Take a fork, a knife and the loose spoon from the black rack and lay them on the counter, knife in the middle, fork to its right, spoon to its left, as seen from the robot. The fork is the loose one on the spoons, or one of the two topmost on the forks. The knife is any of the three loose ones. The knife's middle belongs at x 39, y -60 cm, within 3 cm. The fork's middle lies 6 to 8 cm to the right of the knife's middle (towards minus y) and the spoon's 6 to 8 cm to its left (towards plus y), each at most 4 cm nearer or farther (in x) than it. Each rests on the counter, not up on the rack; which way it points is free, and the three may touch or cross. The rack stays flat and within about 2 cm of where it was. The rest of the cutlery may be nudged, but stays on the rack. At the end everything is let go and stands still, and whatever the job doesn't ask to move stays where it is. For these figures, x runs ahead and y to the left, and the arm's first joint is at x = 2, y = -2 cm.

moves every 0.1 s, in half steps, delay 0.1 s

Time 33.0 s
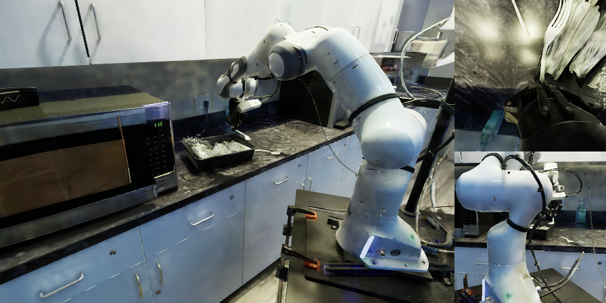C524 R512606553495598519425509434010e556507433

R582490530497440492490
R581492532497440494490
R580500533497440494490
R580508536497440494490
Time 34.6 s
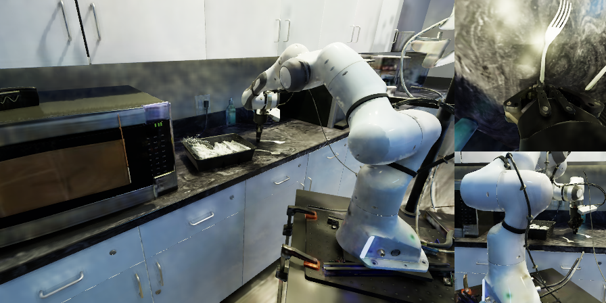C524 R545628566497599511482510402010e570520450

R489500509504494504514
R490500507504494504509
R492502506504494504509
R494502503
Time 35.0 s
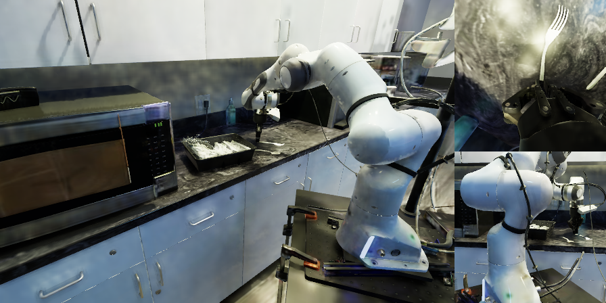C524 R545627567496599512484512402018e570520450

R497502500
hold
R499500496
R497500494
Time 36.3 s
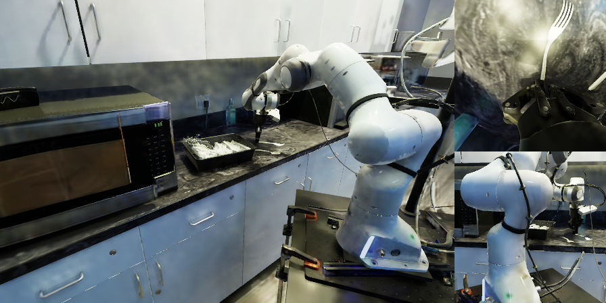C524 R544628568495599513484512402020e570520450

R497444494499502499510
R496418490
R490404479494518497500
R486400466490534496500
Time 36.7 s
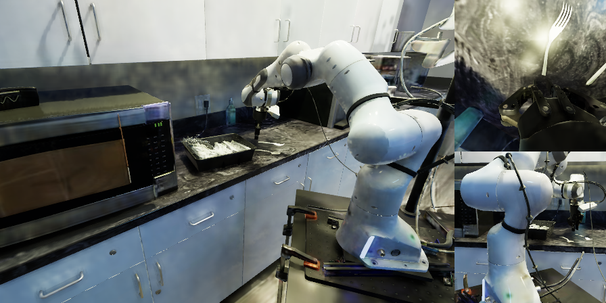C524 R542620569493599515484513402031e570516448

R475416454487546496500
R467434445487554496500
R461456440486556494500
R460472435486558494500
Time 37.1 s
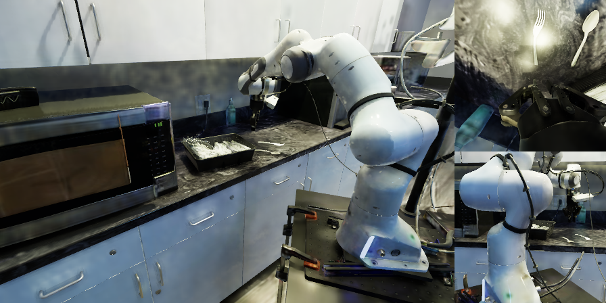C524 R536608563495599511463508408031e567511444

R458484434487558493500
R457492433487560493500
R457496433487560493500
R455498434489560494500
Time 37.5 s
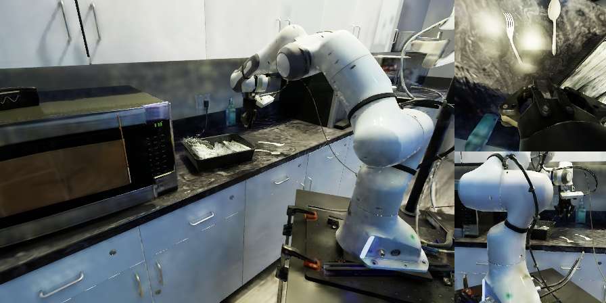C524 R528607556498600507442504418031e563509440

R455498434487560496500
R455498434487560496500
R453498434487558496500
R451498433490554496500
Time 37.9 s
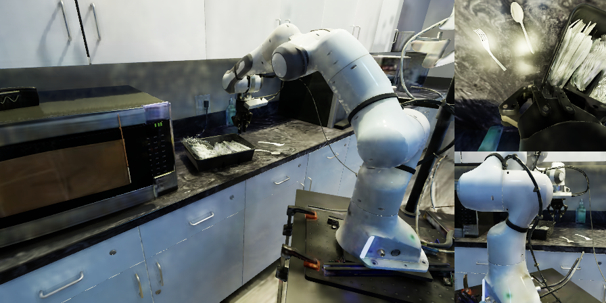C524 R518608546499600502420500439031e558508436

R460496444491540494500
R473494454494528494500
R491492469496518496500
R504490482496512496500
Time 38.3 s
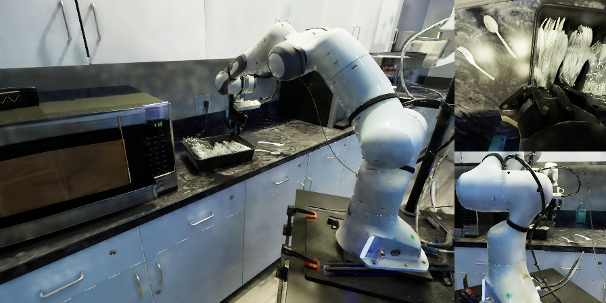C524 R512609540499600500413499450031e556507433

R511490489496510496500
R511490491496508496500
R508492491496508496500
R507492490496508496500
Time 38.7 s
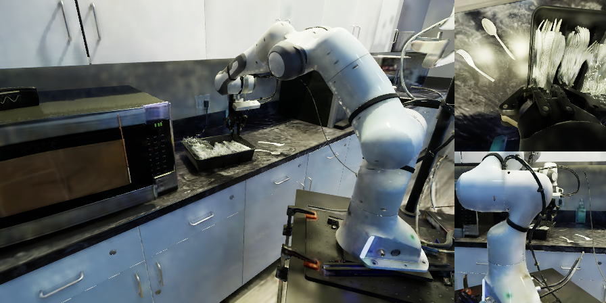C524 R512609539500600499412499452031e555507433

R506492494499506496500
R503492497
R501496499
hold
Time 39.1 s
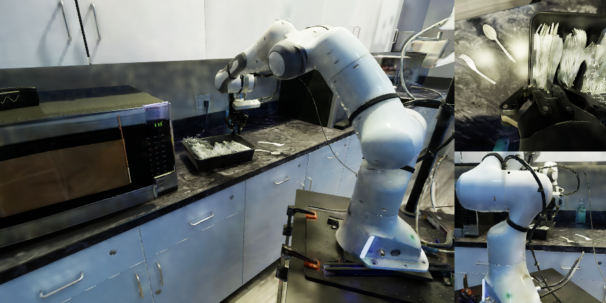C524 R512608538500600498411499454031e555506432

hold
R503502503
R506502503
R504502501
R503502503
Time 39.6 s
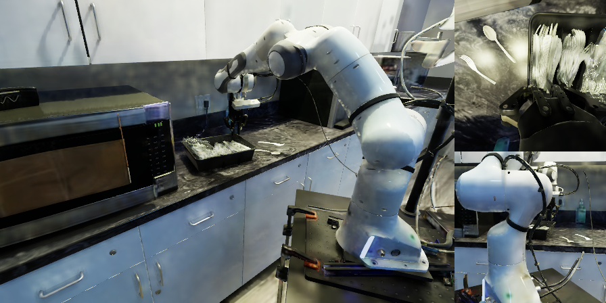C524 R512607538501600498411500455031e555506432

hold
hold
hold
hold
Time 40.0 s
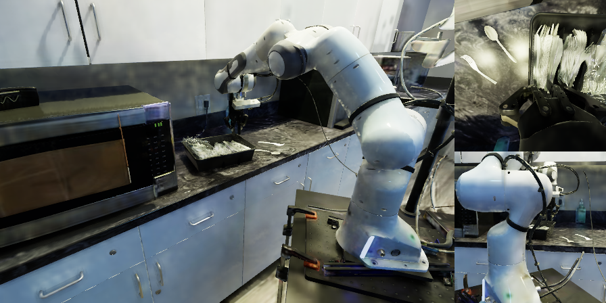C524 R513607538502600498411501454031e555506432

R500510500
R500516500497500500500
R500532500491498497500
R500544500490498496500
R497546506490498496500
R493544513493498499500
